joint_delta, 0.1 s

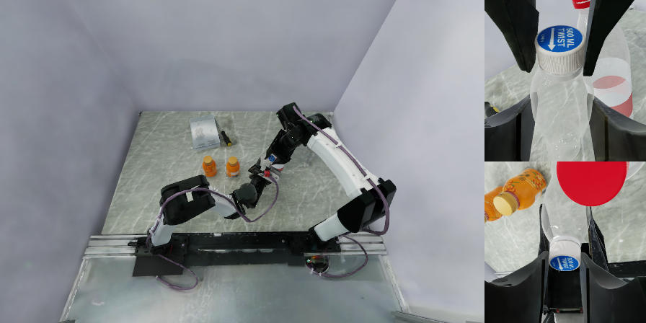R joints 26 89 90 -71 -4 58, 277 -126 217, 28 21 -94, -48 -81 -33, 28. L joints -70 119 52 77 -42 27, 293 -111 157, 89 -44 14, -38 -87 -32, 49. Camera -124 8 855, 52 -3 -85, -2 -100 2

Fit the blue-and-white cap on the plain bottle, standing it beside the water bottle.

R500506508496499460483 L497495504508503507484
